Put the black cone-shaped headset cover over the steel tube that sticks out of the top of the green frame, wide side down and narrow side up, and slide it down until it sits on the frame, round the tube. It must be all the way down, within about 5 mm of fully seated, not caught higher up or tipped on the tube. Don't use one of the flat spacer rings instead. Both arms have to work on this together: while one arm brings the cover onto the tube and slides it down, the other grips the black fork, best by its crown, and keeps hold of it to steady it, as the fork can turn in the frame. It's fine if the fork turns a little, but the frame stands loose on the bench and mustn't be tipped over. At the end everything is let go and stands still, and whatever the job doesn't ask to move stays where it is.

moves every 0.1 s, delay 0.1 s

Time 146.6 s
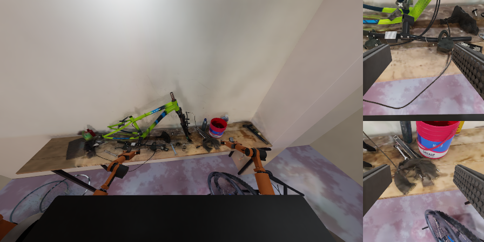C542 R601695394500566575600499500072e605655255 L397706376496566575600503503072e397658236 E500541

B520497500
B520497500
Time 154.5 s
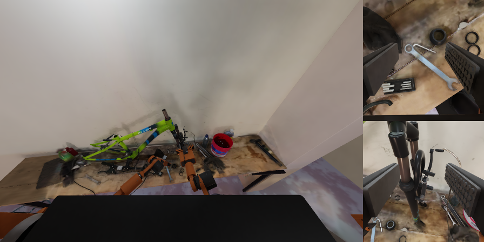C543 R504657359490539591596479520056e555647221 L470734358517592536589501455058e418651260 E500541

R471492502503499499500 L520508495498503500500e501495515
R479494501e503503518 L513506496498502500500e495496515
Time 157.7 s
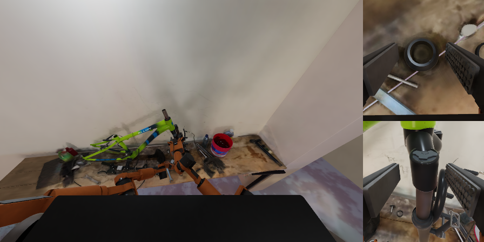C543 R489662379488536592595476522056e562646260 L484763367524588542588499452058e433635287 E500541

hold
Re504500506
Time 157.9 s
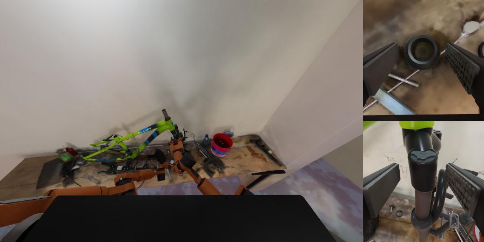C543 R489662380488536592595476522056e562646260 L484763367524587543588500452058e433635286 E500541

Re504500505
hold
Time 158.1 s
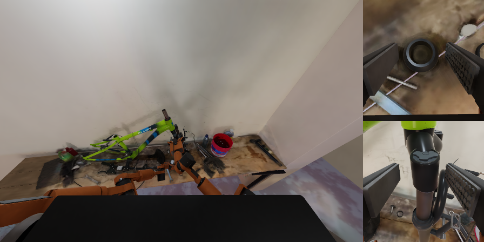C543 R489662380488536592595476522056e563646261 L484763367525587543587500451058e433635286 E500541

hold
hold
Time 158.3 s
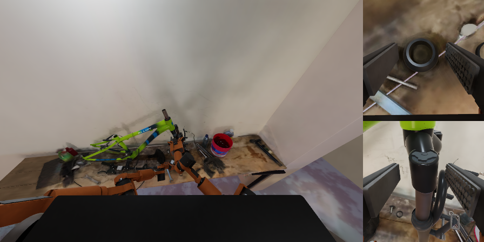C543 R489662380488536592595476522056e563646261 L484763367525587543587500451058e433635286 E500541

hold
R500500500500500500467 L500501500500500500477
R500500500500500500467 L500501500500500500477
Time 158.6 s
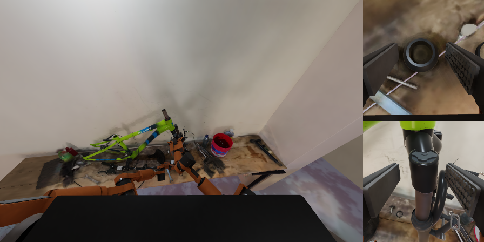C543 R489662380488536592595476522052e563646261 L484763367525587543587500451055e433635286 E500541

R500500500500500500476 L501500500501501500484
R500501500500500500492 L500500500500500500493
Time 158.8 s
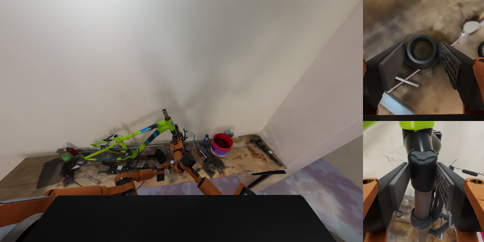C543 R489662380489536592594475521032e563646261 L484764367525587544587500451043e433635287 E500541

R500501500500500500491 L500500500500500500493
R500500500500500500491 L500500500500500500493
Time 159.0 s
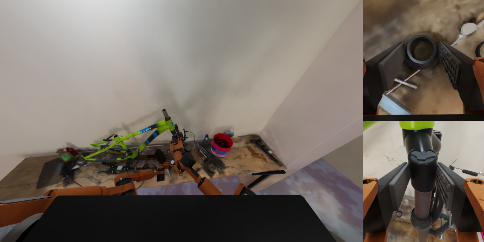C543 R489662380488536593594475521032e563646261 L485763367525586544587500451043e433635286 E500541

hold
hold
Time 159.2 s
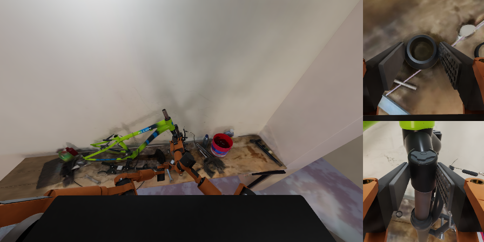C543 R489662380488536593594475521032e563646261 L485763367525586544587500451043e433635286 E500541

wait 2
L498495499
L497490497
